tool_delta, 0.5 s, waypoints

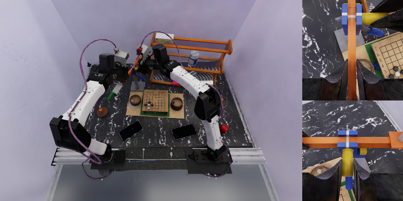R -99 604 582, -86 33 39, 42 1 91, 17. L -166 603 532, 35 56 75, 91 -1 -41, 12. Camera 845, -3 86 51, 100 4 0

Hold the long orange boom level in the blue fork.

R499502500499503498523 L500500500500500500488
